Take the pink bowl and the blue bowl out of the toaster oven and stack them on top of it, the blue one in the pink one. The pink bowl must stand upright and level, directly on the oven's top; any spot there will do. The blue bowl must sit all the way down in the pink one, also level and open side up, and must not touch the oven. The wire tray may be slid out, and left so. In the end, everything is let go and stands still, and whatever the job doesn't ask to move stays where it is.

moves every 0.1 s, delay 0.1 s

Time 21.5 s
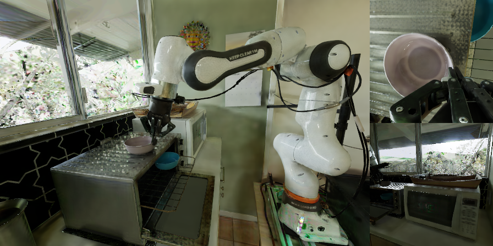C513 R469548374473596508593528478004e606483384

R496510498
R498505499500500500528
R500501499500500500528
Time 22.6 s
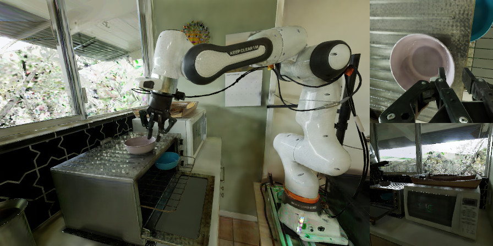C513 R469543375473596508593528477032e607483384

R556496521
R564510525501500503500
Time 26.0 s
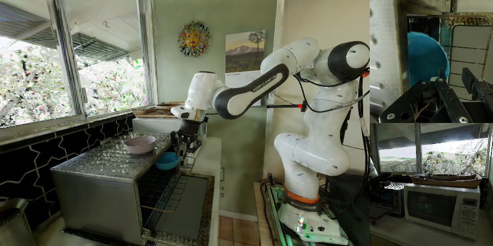C513 R491571391469595508592532478032e629483390

R492510502
R493507501
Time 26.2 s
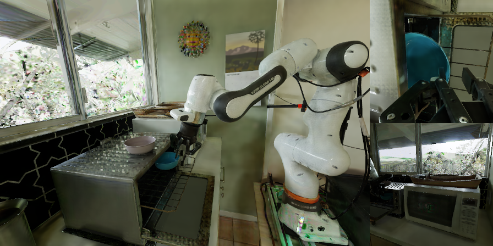C513 R490573391469595508592532478032e627483390

R494505501
R494504501500500500468
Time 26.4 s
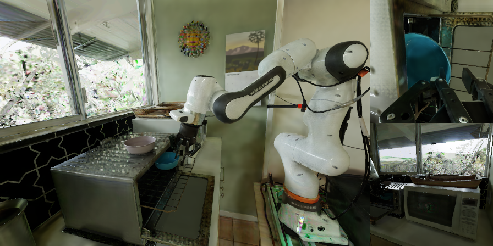C513 R490574391469595508592532478032e626483390

R494504501500500500468
R495503501500500500472
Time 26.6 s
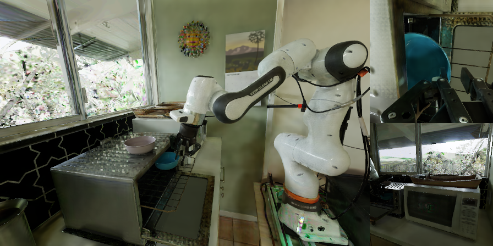C513 R490574391469595508592532478018e626483390

R495503501500500500482
R495502501500500500492
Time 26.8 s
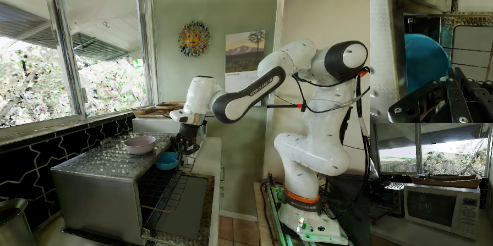C513 R490574391469595508592532478003e626483390

R496501501
R498499500
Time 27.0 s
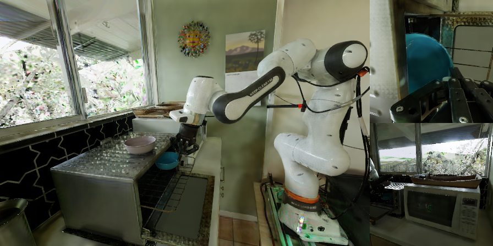C513 R490574391469595508592532478003e626483390

R500497500
R509494498
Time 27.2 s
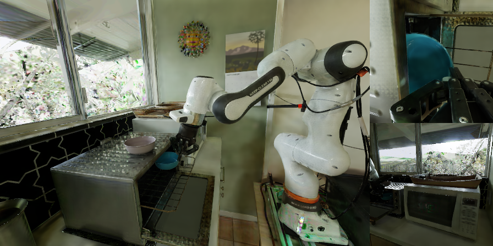C513 R490574391469595508592532478003e626483390

R517491495
R532489492
R546487489500500498497
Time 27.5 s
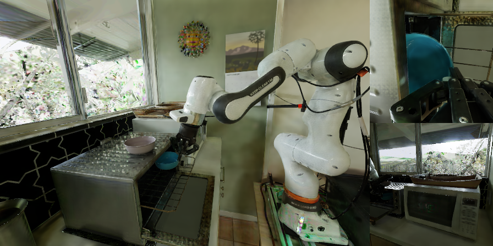C513 R491573391468595508592533478003e628483390

R545488490
R549485489
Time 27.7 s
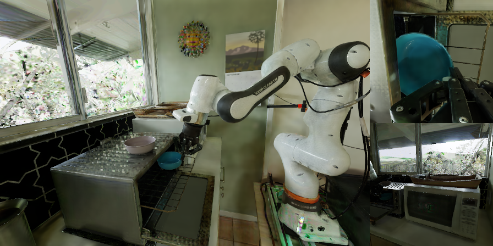C513 R496572389469595508592532478003e633484391

R552484489
R545486491
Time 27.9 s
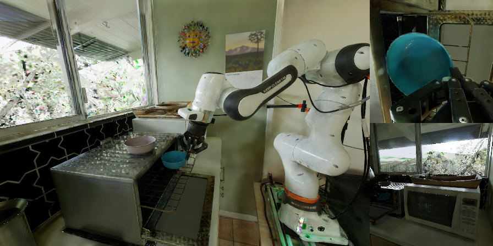C513 R500571388469595507592531478003e637485392

R541476491
R538467492
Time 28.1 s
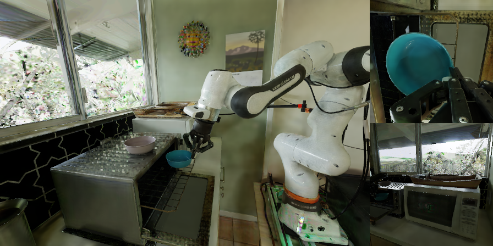C513 R506569387469595507592531478003e644488393

R527452492
R517441491
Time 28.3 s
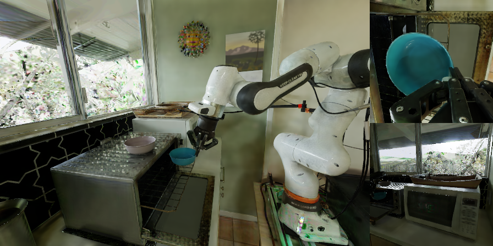C513 R510564386469595507592532478003e649490394

R503434487e502500493
R493432484e488493490
